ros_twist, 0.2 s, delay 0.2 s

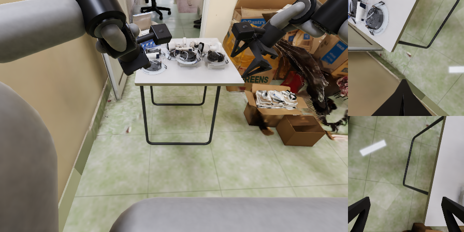R 554 -147 162, 14 46 -88, 94 21 26, 89. L 520 164 178, 61 -6 -79, -72 -45 -53, 0. Base. Camera 63 58 439, 69 0 -72, 0 -100 0

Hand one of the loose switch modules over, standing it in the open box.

right_twist: {linear: {x: 0.000, y: 0.000, z: 0.000}, angular: {x: 0.00, y: 0.00, z: 0.00}}
right_gripper: {position: 0.089}
left_twist: {linear: {x: 0.000, y: 0.000, z: 0.000}, angular: {x: 0.00, y: 0.00, z: 0.00}}
left_gripper: {position: 0.000}
cmd_vel: {linear: {x: 0.049, y: 0.005}, angular: {z: 0.00}}
